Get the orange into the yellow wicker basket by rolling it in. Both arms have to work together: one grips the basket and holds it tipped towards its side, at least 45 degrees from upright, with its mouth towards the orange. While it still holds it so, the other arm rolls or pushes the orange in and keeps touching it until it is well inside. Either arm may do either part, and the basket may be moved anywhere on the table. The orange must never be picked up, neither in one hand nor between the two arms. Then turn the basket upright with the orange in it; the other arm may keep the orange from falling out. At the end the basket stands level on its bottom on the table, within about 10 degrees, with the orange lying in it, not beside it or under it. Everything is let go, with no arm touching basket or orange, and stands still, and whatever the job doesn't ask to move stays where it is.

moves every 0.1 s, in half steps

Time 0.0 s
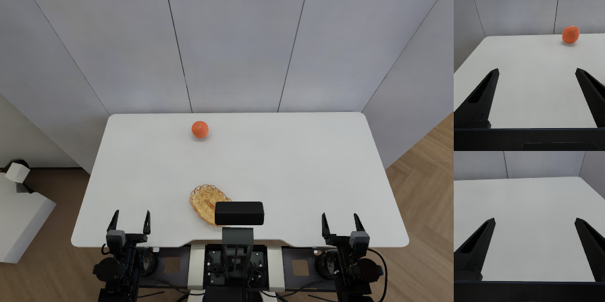C559 R586700312502502600600504498098 L419699316501499600600503499097

R491490504496494503500 L505484503496502507500
R483480507494488503500 L509472505490506515500
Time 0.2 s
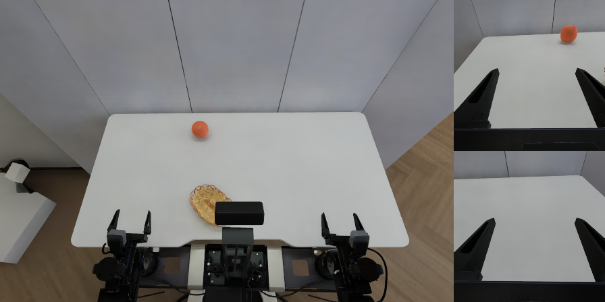C559 R585700312500504600600504500098 L420697316503500600600506497097

R470466513487478507490 L511452513485508524490
R460456519486474509490 L516444520479512530490
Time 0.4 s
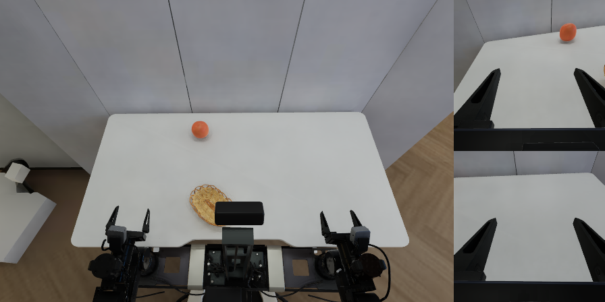C559 R581697314491508599599507508091 L422692317506504600598516493091

R454456525485472508489 L517440532477514531487
R460458528483476507494 L517442541478514529492
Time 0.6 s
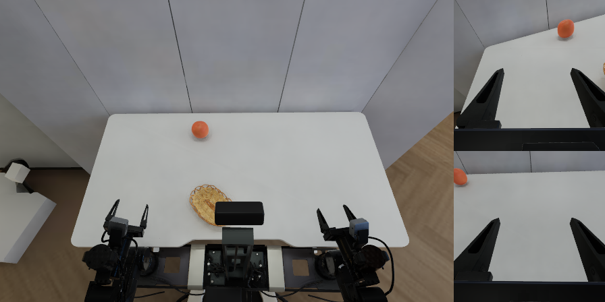C559 R577693316482513597598511517085 L423685319510511599596526487083

R458462532482474508491 L519448549476516528489
R452464533482474508493 L518454555476516528493
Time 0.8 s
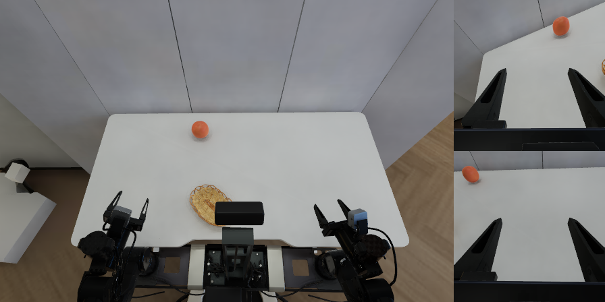C559 R573690319473519594596515524079 L425680323515518597591535480077

R470476522488482505500 L510474541484510517500
R468478521489484503494 L512478545484512517493
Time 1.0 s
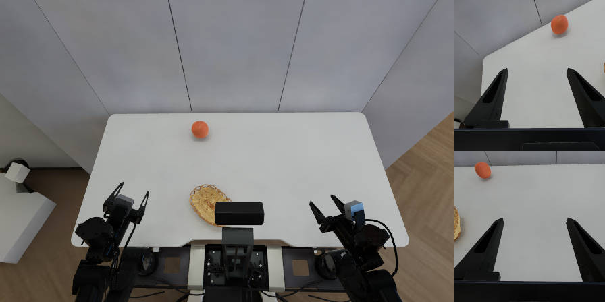C559 R569688321466522591593518530076 L427677327518523596588540474074

R464476528488484505494 L515474553483516523493
R464482524489482503500 L507472549487510516500
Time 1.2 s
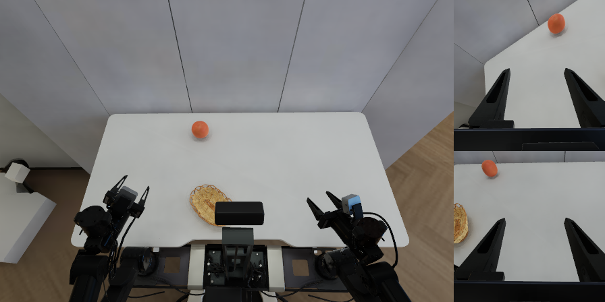C559 R565686323460526588591521536072 L428673331521528594583545468069

R465486527488484505493 L509486555485510515493
R459484530486484506494 L512484561487516520493
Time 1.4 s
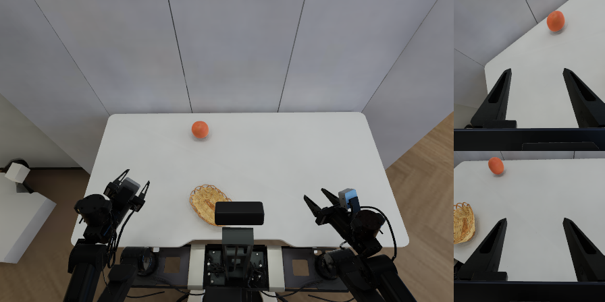C559 R562685326455529585589525539068 L429671336523532592579549463065

R462486528487486502500 L513484557489514517500
R456488526487484502494 L510494562485512515493
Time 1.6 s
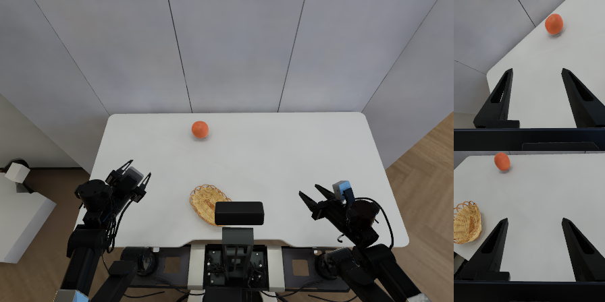C559 R558684328451532581586527542065 L431669341526536590574553458061

R450490530486482504494 L513496568485518519493
R454494527486482504500 L512496566487516516500
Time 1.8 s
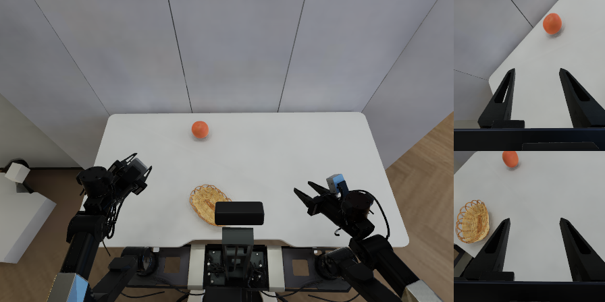C559 R553683331445535576583531546061 L432668347529540587567556452056

R454498527486484504493 L510506569488514514493
R449498527486484504494 L512508575487518516493
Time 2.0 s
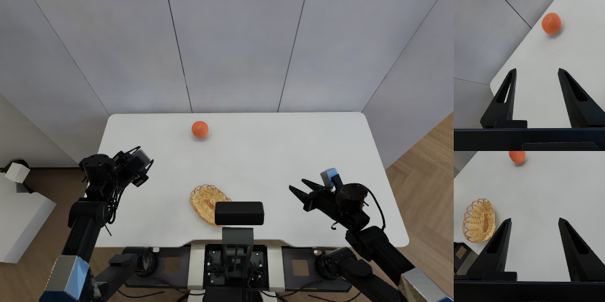C559 R549683333440538571580534549057 L433667352531544584561559447052

R449500527487484502500 L511508572488518514500
R450502525487484502494 L511518576488518514493
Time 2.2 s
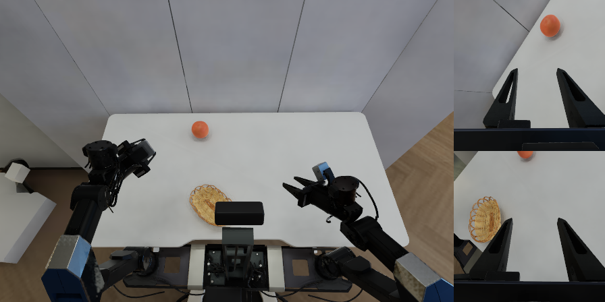C559 R544684335436540566577537552054 L435667359535548581554560441049

R446504525485484503494 L510524578488518514493
R445508527485484503500 L510526578488518514500
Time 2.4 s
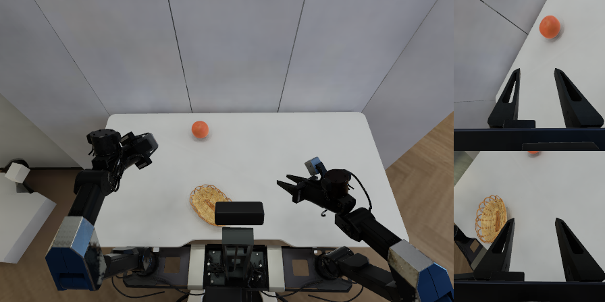C559 R539684337432543560573541554050 L437668365538551577546562436044

R442512523486484501494 L510534578489518512493
R443514522486486501494 L510538578489518512494
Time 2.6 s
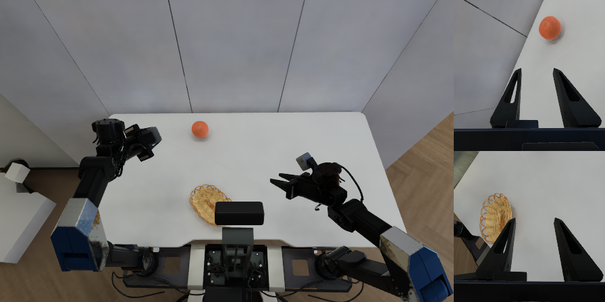C559 R535686339430545555571544555048 L438670371540554574541562433041

R439514520486484501500 L508544577489518512500
R462510516493490501500 L505532550492512507500
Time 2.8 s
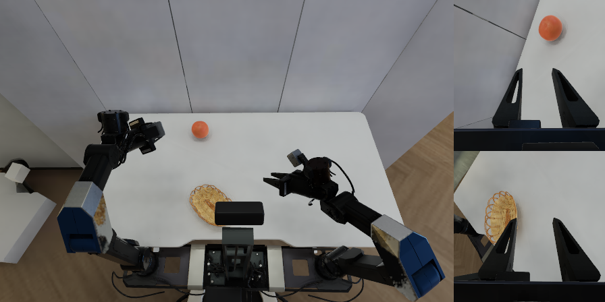C559 R528688341426548548568547557044 L439673379542558570532562429038

R461514513491492500500 L506538548492512507500
R450516512487488502500 L506540556494516508500
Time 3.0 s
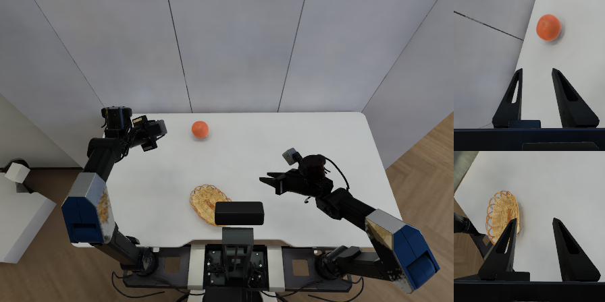C559 R525689341425549544566550557044 L440675382544560567527562427038

R438524514486484501500 L509546568493518510500
R462518511491492500500 L504542548490510506500
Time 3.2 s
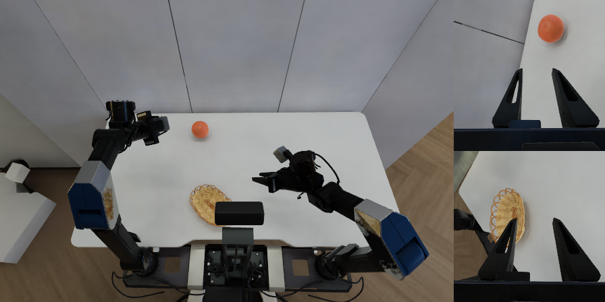C559 R520692342423551538563552557044 L441679388546562563521562424038

R462518507491492500500 L505546546491512504500
R453518507490488501500 L508550548494518506500
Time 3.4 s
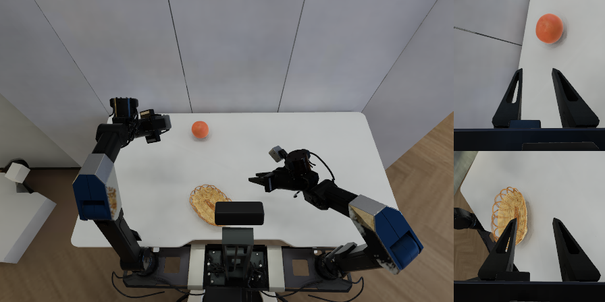C559 R516693343422552534561554558044 L442682392548563560515562423038

R441530509486486501500 L509560559494518506500
R461522509489492499500 L503552540491510504500
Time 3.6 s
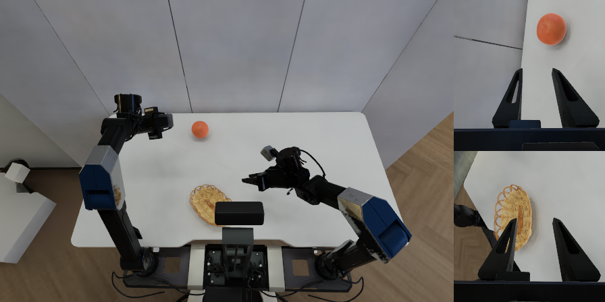C559 R511696343420553528559557557044 L443686397550565557510561421038

R461522504491492500500 L502554538494510503500
R454524500490490501500 L505556541495516504500
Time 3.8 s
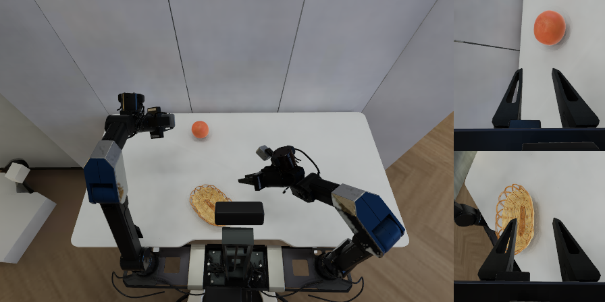C559 R509697343420554526558559557044 L444689398551566555507560420038

R445538500487488500500 L507566549494518506500
R464526503492492498500 L502554535494510503500
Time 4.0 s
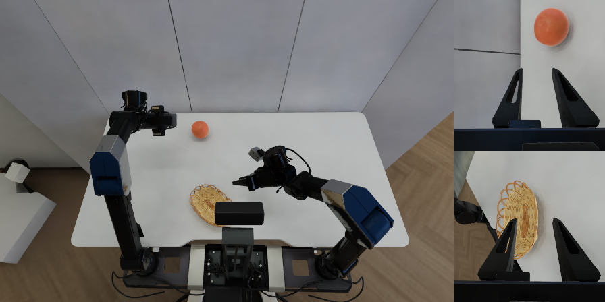C559 R503702343419556519555562556044 L445695404554568551499560420038

R465524502492492498500 L502558530495510502500
R461522497491492500500 L504556530496514503500
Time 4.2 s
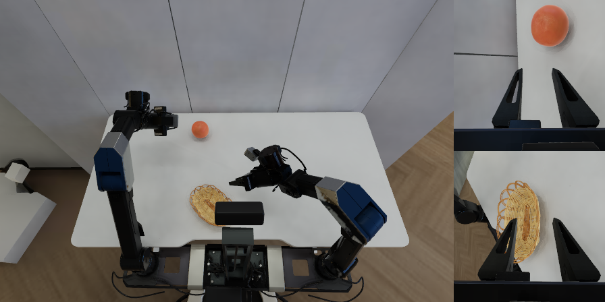C559 R500703343419556516554563556044 L446699406555568548495560420038

R459532496489490499500 L504558531496512503500
R468528496491492500500 L502558526494510503500
